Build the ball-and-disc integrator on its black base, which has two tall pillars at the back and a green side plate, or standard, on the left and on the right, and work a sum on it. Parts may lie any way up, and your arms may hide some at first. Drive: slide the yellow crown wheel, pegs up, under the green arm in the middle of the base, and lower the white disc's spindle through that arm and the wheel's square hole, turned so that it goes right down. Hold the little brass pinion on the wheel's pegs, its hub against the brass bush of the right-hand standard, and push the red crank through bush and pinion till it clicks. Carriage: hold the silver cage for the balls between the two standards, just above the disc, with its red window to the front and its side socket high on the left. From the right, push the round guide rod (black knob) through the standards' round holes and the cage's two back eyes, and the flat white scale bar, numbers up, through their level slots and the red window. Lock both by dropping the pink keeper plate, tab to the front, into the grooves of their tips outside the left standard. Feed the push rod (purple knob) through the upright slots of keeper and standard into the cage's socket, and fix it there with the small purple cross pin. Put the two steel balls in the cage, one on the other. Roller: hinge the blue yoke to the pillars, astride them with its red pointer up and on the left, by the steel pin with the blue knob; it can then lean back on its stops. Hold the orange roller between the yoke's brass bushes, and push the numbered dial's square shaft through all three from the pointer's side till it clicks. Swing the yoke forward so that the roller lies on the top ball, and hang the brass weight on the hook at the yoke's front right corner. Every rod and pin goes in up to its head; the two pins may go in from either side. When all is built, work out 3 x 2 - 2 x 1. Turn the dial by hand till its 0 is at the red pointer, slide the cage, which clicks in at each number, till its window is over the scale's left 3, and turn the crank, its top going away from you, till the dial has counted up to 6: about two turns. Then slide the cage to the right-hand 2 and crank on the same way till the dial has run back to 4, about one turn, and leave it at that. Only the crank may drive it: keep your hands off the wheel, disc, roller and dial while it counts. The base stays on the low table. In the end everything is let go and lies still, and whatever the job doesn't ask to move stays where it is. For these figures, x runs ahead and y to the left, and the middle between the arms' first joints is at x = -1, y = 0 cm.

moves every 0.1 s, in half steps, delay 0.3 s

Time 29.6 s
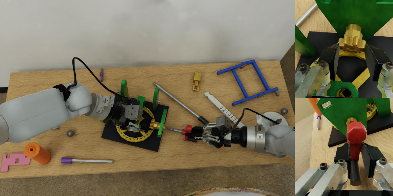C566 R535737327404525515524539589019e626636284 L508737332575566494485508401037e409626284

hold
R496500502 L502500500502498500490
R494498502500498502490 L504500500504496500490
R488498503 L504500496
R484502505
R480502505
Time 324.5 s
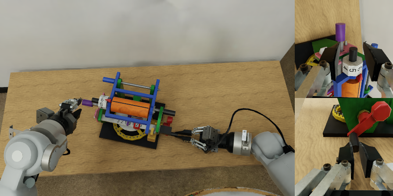C566 R527742327406527521522499598014e621677235 L450704340516570570513428568036e410678207

L500502496
L500504496
L498504498
L498502498
L504530506
L505554512500502502500
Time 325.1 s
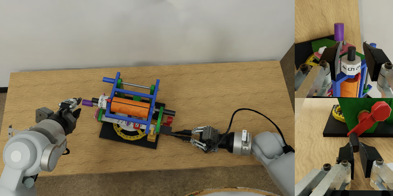C566 R527742327406527521522499598014e621677235 L450704340516570570513428568036e410678207

L508554508
L506544508
L505538512
L507536512500502500500
L505528512
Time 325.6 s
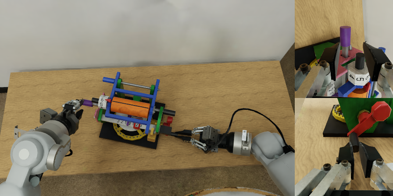C566 R527742327406527521522499598014e621677235 L450711342515570570515428568036e411679207

L505522512
L505516512
L506510506
L504510506
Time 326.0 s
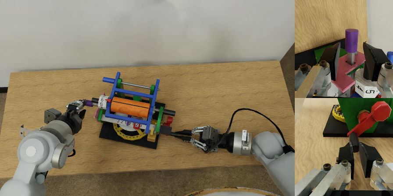C566 R527742327406527521522499598014e621677235 L451717345516570570515428568036e413681208

L506512510
L506512510
L506512510
L504508506498500500464
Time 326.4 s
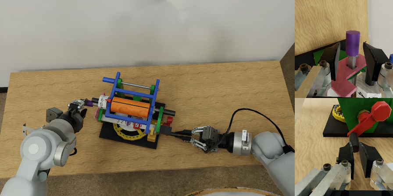C566 R527742327406527521522499598014e621677235 L451719347516570570515428568036e413681209

L504504502498500500464
L504500502500500500476
L504502500500500500482
L502502500500500500482
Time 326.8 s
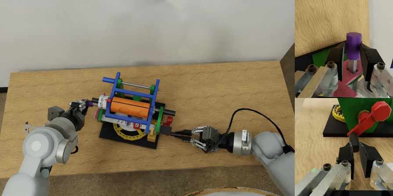C566 R527742327406527521522499598014e621677235 L452720348516570570516429568022e414682211

L502502500500502500482
hold
hold
hold
hold
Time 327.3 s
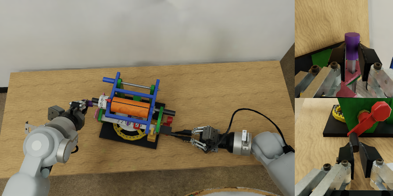C566 R527742327406527521522499598014e621677235 L452720348515570570516429568020e414682211

L498502498
L494500498
L492500500
L488498499
L490500500
L490500500
L492500500
